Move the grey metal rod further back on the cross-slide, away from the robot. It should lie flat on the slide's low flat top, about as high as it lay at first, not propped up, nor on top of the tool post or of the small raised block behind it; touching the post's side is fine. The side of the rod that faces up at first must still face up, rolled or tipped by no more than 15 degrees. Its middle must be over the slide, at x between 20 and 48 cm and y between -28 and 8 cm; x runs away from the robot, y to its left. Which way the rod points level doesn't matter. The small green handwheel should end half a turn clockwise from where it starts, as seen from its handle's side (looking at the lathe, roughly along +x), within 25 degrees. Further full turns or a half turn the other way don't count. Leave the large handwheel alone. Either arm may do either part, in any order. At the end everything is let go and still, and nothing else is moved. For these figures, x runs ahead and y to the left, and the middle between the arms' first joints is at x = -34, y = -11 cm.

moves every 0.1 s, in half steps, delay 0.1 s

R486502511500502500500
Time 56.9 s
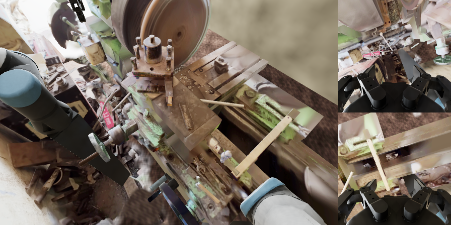C557 R623579296500600499537499407085 L417579408499600497533498406085

R474504523500506500500
R448510544500512500500
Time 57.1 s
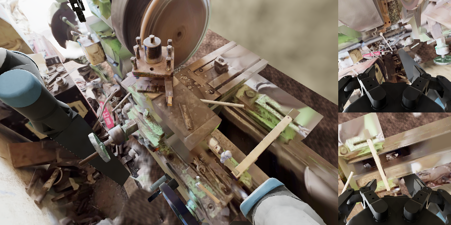C557 R621579298501600499536499407085 L417579408499600497533498406085

R433512557500516500500
R410518575500520500500
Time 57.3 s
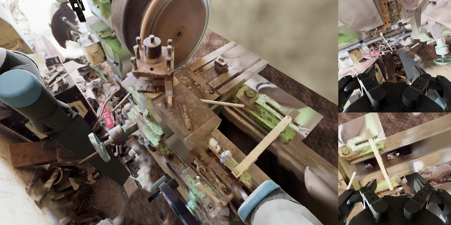C557 R615580303501600499532499405085 L417579408499600497533498406085

R399522583500522500500
R391528590502524501500
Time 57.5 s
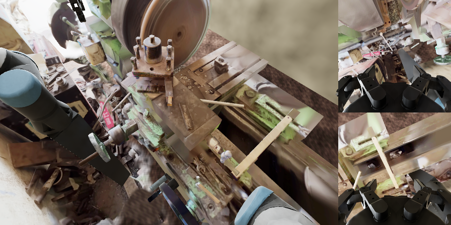C557 R607582310501600499525499403085 L417579408499600497533498406085

R391528590502526501500
R391532590502526501500
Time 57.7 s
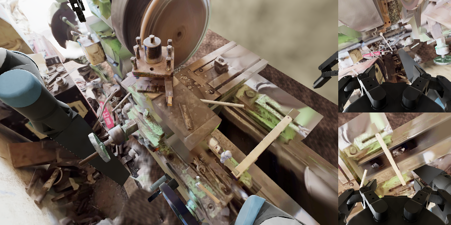C557 R597584318500600500518500402085 L417579408499600497533498406085

R391534590500526500500
R392538589499524502500
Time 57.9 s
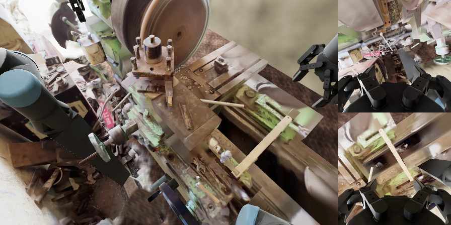C557 R588587326500600500509500400085 L417579408499600497533498406085

R392540589499524502500
R395544588500520500500
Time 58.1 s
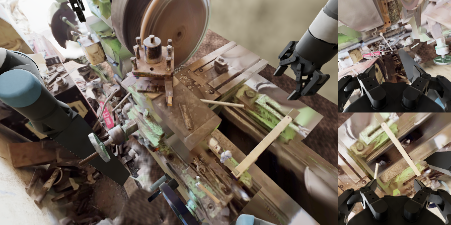C557 R578590334500600500502500400085 L417579408499600497533498406085

R395546588500516500500
R396550586500512500500
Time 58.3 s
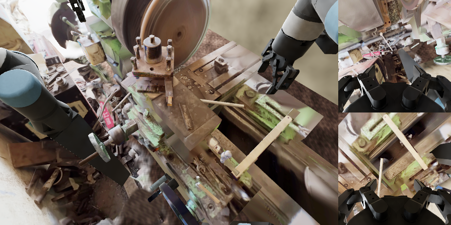C557 R569594342500600500496500400085 L417579408499600497533498406085

R396552584500512500500
R398558580500512500500
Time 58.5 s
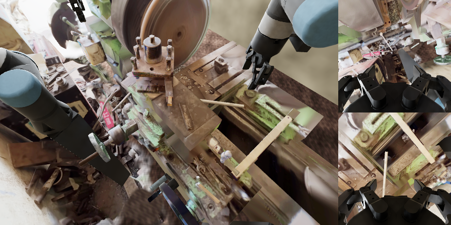C557 R560599350500600500493500400085 L417579408499600497533498406085

R401560579500512500500
R414556570500510500500
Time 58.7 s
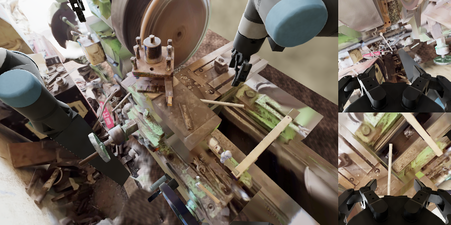C557 R551604357500600500489500401085 L417579408499600497533498406085

R425550560500510500500
R450538541498508499500
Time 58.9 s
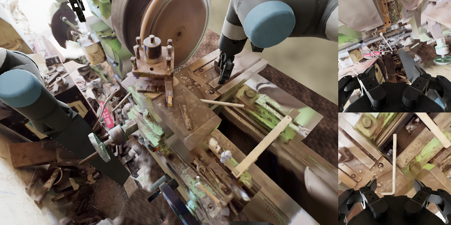C557 R544608363500600501486501401085 L417579408499600497533498406085

R462530529
R483516512
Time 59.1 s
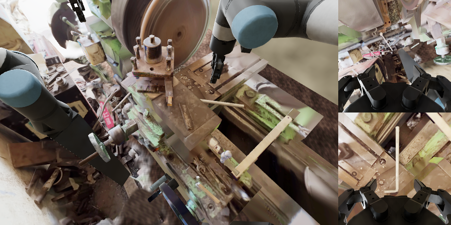C557 R540611366500600500484500401085 L417579408499600497533498406085

R492508503
hold
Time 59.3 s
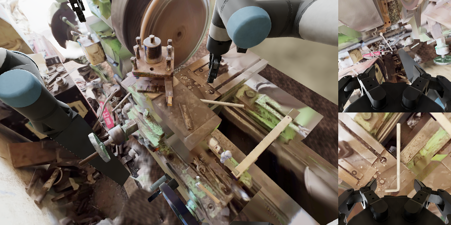C557 R539612367500600500484500401085 L417579408499600497533498406085

hold
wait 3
R501520494500500500476
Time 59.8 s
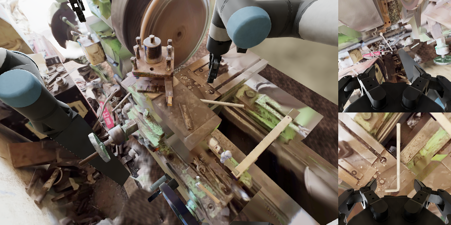C557 R539612367500600500484500401085 L417579408499600497533498406085

R500538491500500500476
R502574486500498500460
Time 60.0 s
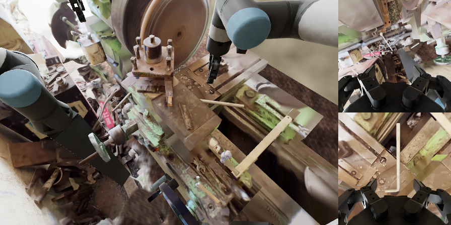C557 R540614366500600500484500401068 L417579408499600497533498406085

R504596482499498502468
R506610483499498502475
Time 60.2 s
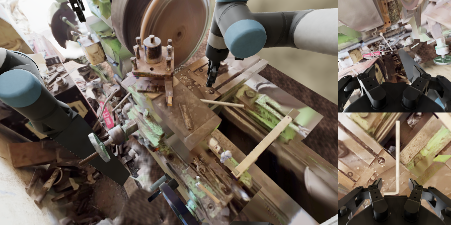C557 R540622365500600500485500401048 L417579408499600497533498406085

R503606488500500500488
R503582495
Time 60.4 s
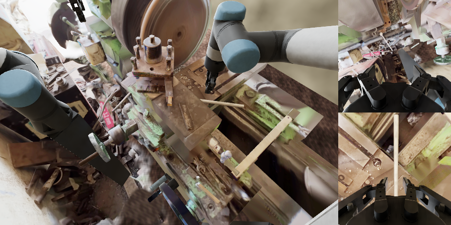C557 R540631364500600500485500401036 L417579408499600497533498406085

R502560496
R501528498
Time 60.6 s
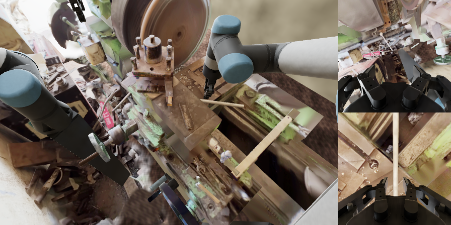C557 R540637363500600501485501401036 L417579408499600497533498406085

R501514498
hold
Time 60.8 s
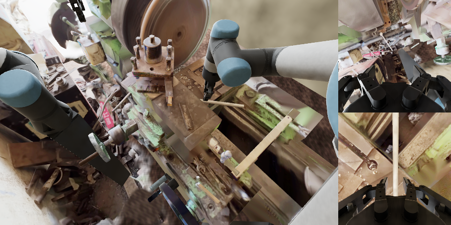C557 R540639363500600500485501401036 L417579408499600497533498406085

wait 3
R500516500
R500530500
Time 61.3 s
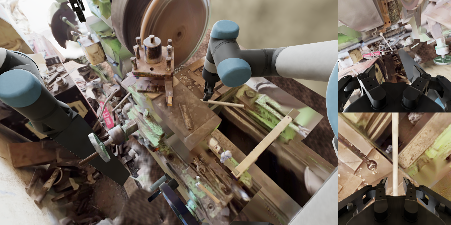C557 R540639363500600500485500401036 L417579408499600497533498406085

R500540500
R500536500
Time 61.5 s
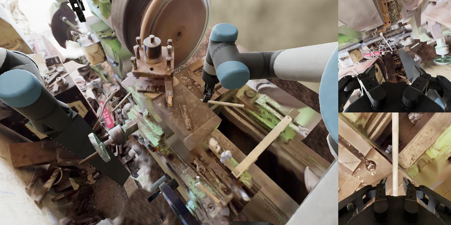C557 R540643363500600500485500401036 L417579408499600497533498406085

R500530500
R500526500
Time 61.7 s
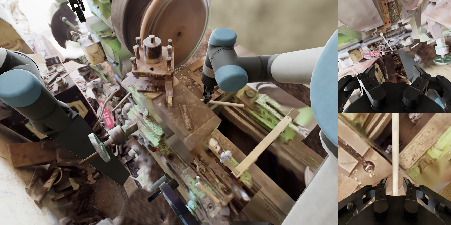C557 R540646363500600500485500401036 L417579408499600497533498406085

R500516500
R500508500
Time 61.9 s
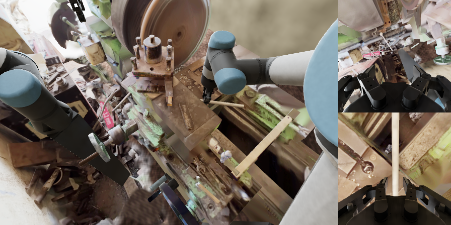C557 R540648363500600500485500401036 L417579408499600497533498406085

hold
hold
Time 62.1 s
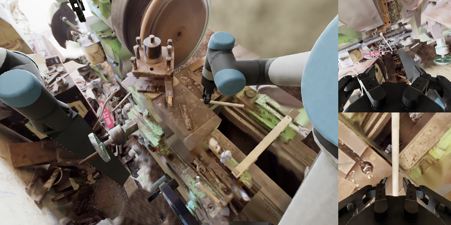C557 R540648363500600500485500401036 L417579408499600497533498406085

R500498500500500500464
R500498500500500500464
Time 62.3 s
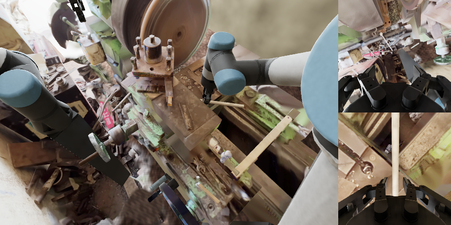C557 R540648363500600500485500401034 L417579408499600497533498406085

R500496500500500500466
R500494500500500500481
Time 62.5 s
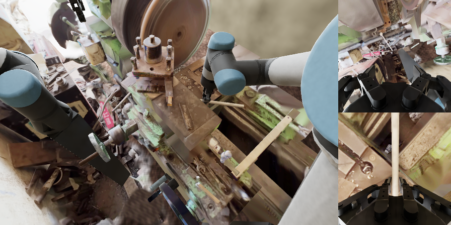C557 R540648363500600500485500401015 L417579408499600497533498406085

R503480508500500500485
R506464516500502500485
